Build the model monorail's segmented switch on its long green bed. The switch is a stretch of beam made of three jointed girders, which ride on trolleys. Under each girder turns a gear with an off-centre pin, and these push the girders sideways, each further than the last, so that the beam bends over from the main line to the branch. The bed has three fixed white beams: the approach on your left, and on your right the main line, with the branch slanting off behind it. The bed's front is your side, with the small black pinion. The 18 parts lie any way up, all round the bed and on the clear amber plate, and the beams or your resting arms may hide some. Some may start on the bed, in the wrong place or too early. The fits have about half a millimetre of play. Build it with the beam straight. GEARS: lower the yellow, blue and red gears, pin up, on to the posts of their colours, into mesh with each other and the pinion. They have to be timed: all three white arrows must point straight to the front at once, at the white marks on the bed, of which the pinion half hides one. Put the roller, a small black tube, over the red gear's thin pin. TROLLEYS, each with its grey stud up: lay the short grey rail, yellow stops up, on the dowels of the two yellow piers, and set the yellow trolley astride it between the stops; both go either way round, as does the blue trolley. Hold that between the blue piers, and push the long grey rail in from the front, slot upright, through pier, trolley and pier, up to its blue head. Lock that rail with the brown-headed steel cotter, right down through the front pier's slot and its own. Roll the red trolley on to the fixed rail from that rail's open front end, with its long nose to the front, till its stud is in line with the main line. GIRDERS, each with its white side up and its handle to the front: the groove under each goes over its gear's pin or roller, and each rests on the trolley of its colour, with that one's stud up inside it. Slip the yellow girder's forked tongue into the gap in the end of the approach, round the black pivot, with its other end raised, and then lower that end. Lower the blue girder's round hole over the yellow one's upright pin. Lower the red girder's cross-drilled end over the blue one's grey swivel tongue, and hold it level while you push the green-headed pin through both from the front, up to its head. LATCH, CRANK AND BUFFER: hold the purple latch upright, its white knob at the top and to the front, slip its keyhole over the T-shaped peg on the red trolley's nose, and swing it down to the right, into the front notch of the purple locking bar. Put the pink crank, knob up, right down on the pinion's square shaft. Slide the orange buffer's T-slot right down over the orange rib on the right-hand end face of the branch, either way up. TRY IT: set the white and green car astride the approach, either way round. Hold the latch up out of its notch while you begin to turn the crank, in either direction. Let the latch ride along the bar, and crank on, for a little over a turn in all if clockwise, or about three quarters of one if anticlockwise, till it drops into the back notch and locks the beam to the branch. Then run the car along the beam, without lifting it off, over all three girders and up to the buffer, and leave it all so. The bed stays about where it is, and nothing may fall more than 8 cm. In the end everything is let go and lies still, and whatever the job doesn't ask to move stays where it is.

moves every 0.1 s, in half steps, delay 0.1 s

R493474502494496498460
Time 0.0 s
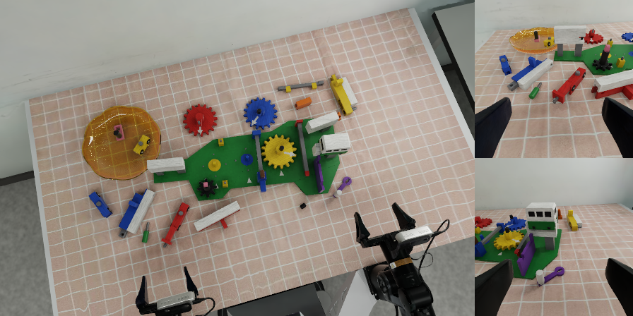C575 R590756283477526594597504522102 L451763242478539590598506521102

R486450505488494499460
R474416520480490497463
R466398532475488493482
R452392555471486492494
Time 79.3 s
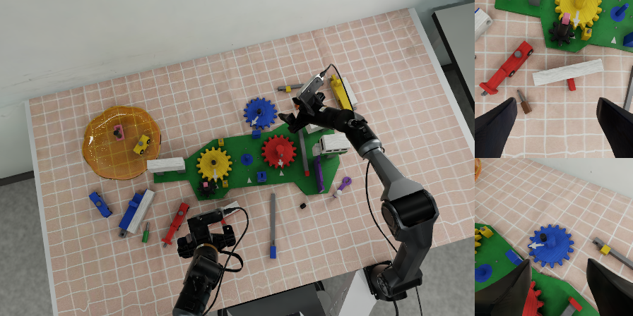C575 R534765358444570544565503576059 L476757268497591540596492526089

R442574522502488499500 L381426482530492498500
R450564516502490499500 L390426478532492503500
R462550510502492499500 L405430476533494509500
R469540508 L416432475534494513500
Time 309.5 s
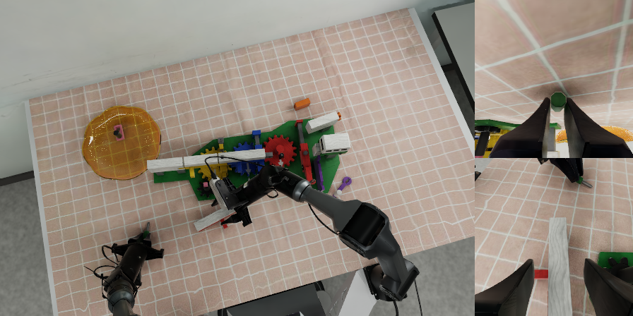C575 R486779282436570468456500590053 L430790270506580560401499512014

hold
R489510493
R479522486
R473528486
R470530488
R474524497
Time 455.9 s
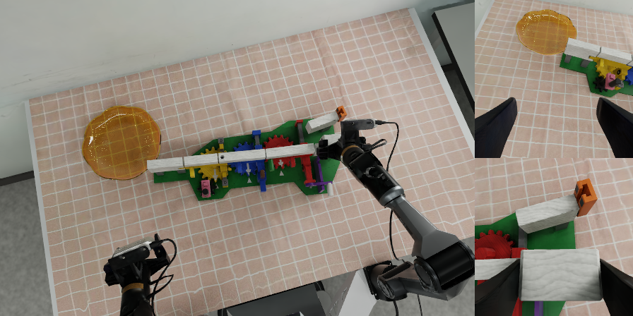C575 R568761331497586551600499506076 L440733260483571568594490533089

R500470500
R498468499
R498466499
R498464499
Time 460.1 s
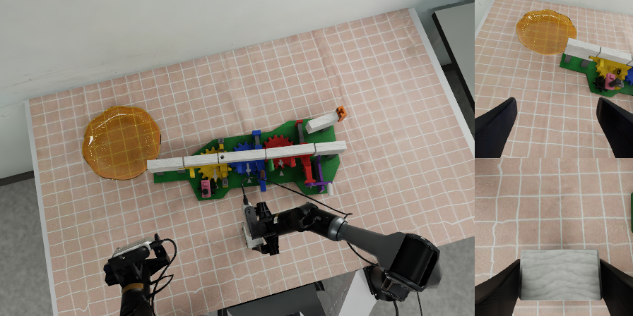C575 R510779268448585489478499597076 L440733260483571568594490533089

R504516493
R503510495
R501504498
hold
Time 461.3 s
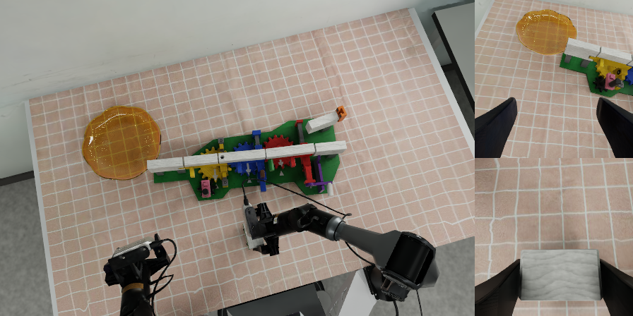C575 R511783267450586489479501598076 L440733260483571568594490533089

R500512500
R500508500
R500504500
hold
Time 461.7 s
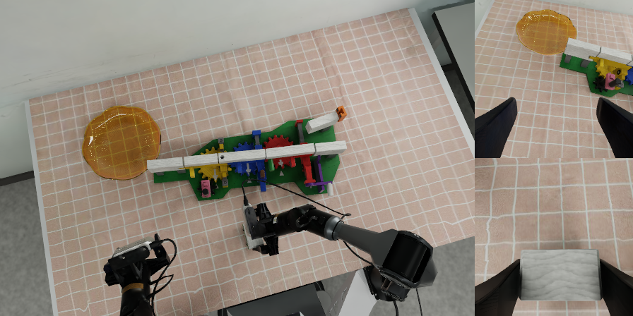C575 R511784267450586489479500598076 L440733260483571568594490533089

hold
hold
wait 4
R502502499500500500525 L518502511495514503510
R502502499500500500525 L534504522491528504510
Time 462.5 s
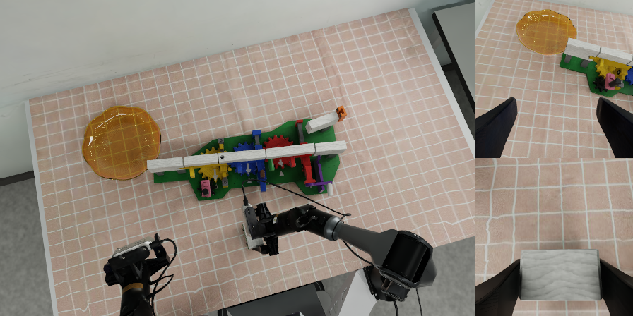C575 R511784267449586489479500598079 L440733260484571569594491532094

R501502498500500500520 L556506530486546507505
L573514536481558507500
R513478506 L591518539481568507500
R526456511 L599520539481574507500
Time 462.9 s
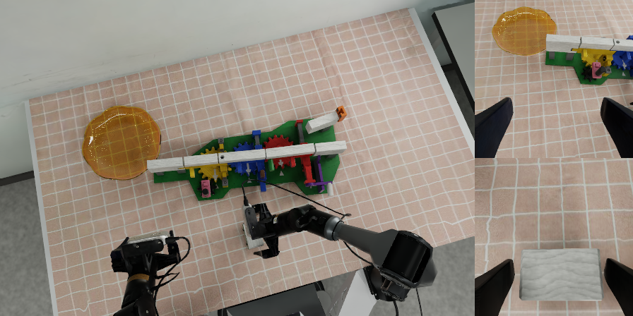C575 R511784267449586489479500598099 L448733264497575566600497509098

R538428527499510502500 L607524535483578508500
R550410545497520503500 L610528530485580508500
R560400568497534505491 L615544525486580507500
R566396584496544507491 L618556522488580507500
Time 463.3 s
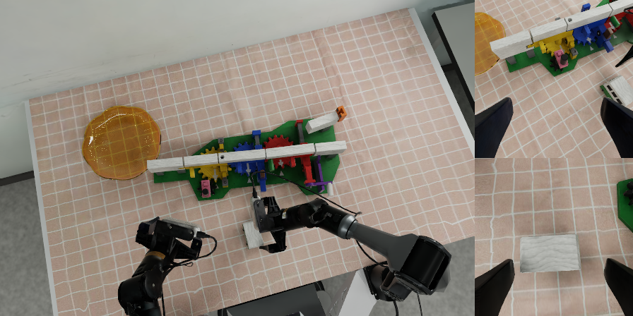C575 R518773274447585493488500599096 L466739271522582553592501461098

R573392590495550509495 L622578516490580506500
R582392588497554510500 L624592511495580505500
R593394579497556510500 L616602500498574501500
R600396573500558508500 L610608490498570501500
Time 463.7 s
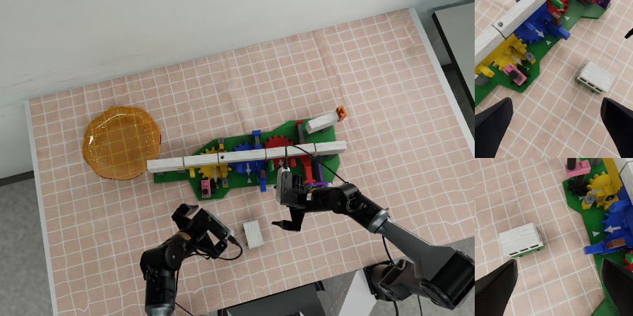C575 R528758287443582506515502599091 L483750274538585537569501428098

R609400563500558508500 L596602481498562501500
R617400557500560508500 L586594474499554504500
R625404542500562508500 L568580471499544504500
R628406533502564507500 L556570470498536501500
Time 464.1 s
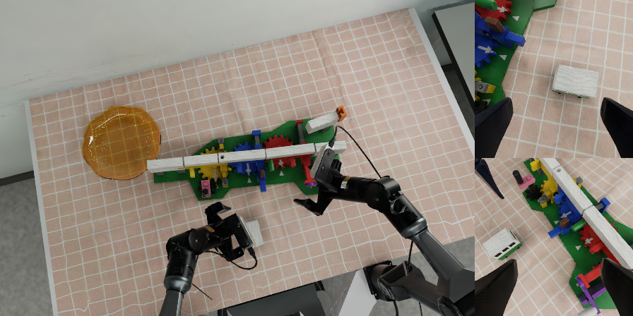C575 R545743297445580525547505588091 L498766272547586521539501408098

R634410518502568507500 L543556472498528501500
R637412508504572507500 L534546474498522501500
R630442502506570510500 L522530481498514501500
R622470500506568510500 L512518485498506499500
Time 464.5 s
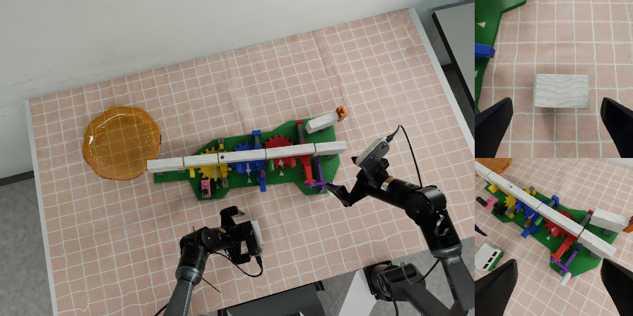C575 R565729301455577546577507564091 L504774269548586515525503403098

R606500500508560510500 L506512487
R594516498508556510500 L505510489
R579516501510548509500 L505508489
R570512500511542507500 L505508489
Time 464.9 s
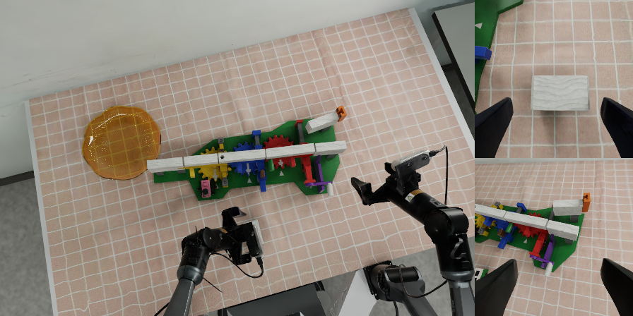C575 R581730301468574560593511535091 L505775269548586515524503403098

R556506501511532505500 L503508490
R546502500510526503500 L502506494
R529498500508518500500 L501504498
R516492500506510500500
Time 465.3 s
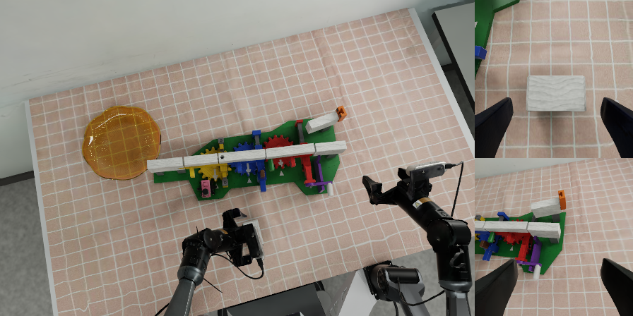C575 R588733301477571567597513519091 L505775268549586513523502403098

R512490501506506500500
R510490503506504500500
R508490502504504499500
R506490502504502499500
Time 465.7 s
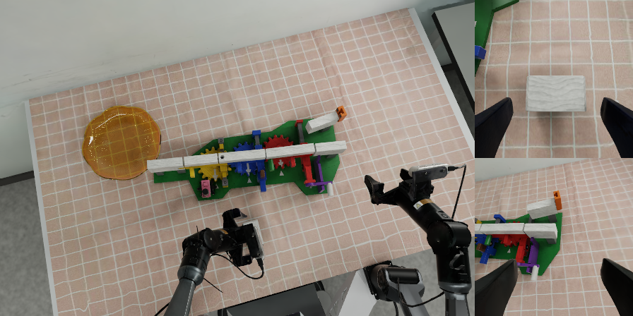C575 R589733301479570568598513517091 L505776268549586513523502403098

R504492501
R504492501
R502494501
R502496501
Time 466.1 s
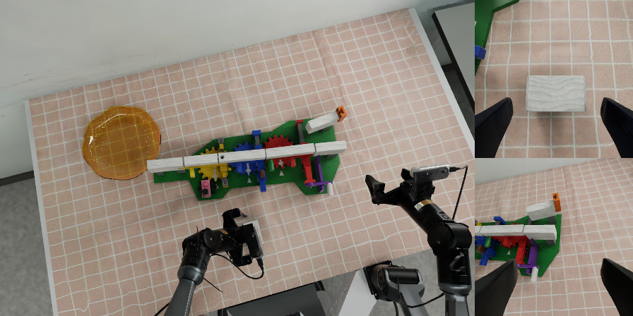C575 R590732301479570569598513517091 L505776268549586513523502403098

hold
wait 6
L508512502
L515526506498500499500
L519534507
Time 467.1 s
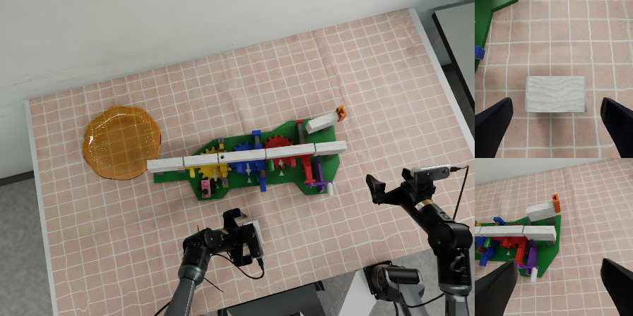C575 R590732301479569569598513517091 L506777268549586513523501403098

L519536507
L517528507
L514522504
L510514503
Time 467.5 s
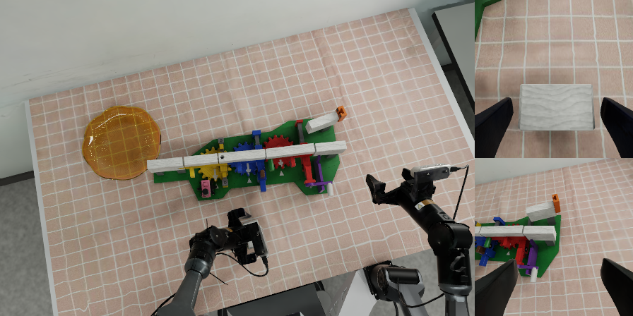C575 R590732301479569569598513517091 L509783269549586512523500403098

L508510502
L503506503
hold
hold
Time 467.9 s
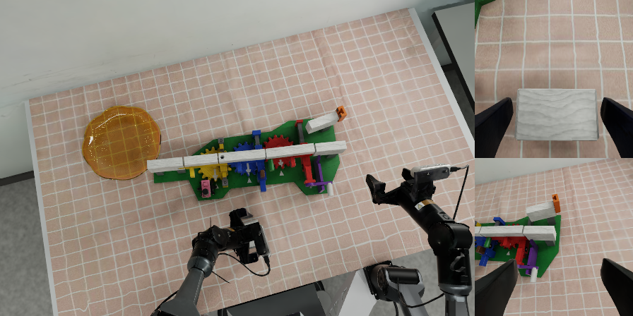C575 R590732301479569569598513517091 L510784269549586512524501403098

hold
hold
hold
L500498500500500500460
L500498500500500500460
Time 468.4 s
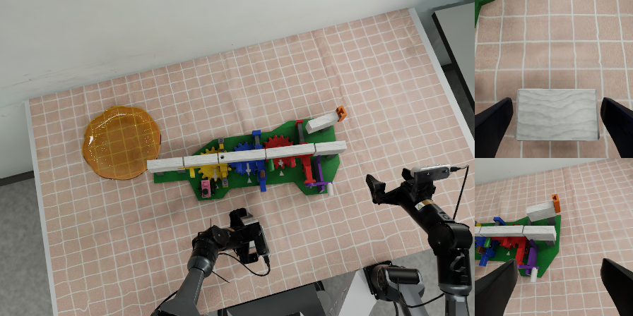C575 R590732301479569569598513517091 L510784269549586512523501403091

L500498500500500500460
L500498500500500500460
L500498500500500500460
L500498500500500500460
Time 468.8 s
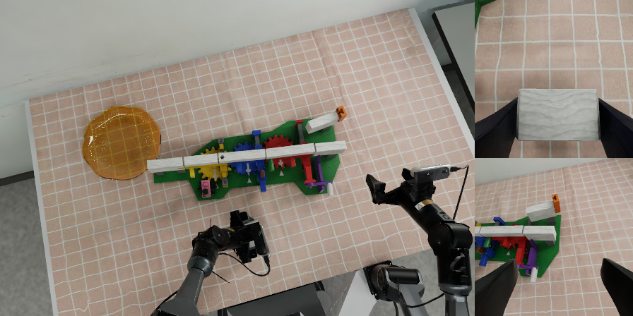C575 R590732301479569569598513517091 L510784269549586512523501403076

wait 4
L500474500
L498448501
L489418524498490499490
L483396547499480498490
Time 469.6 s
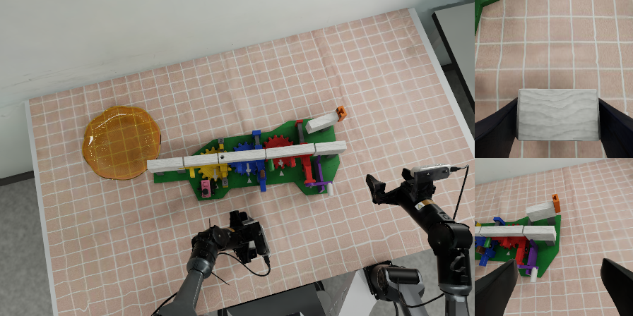C575 R590732301479569569598513517091 L510781269548587512524500403076

L463384569496466499490
L448380579494456500490
L430380576493448502490
L416382573495442505490
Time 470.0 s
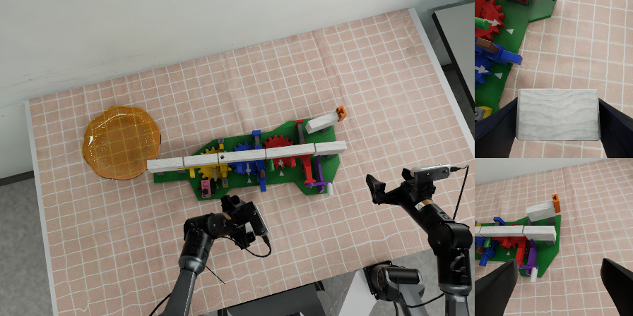C575 R590732301479569569598513517091 L504763280545587518541497409076

L403390569496436507490
L393398566497432510490
L386422571500428508490
L380444577503424505490
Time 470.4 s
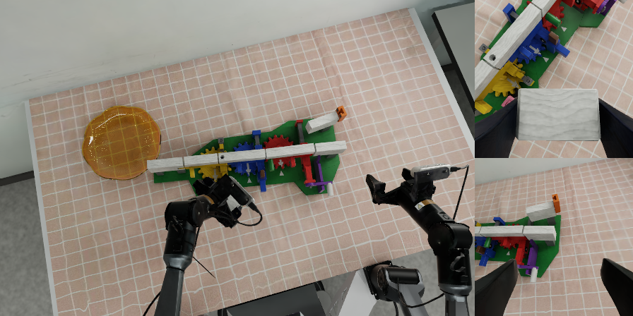C575 R590732301479569569598513517091 L489746291533590529570497429076

L375476586505422503490
L372500592506422502490
L374514590510428501490
L377516589515432500490
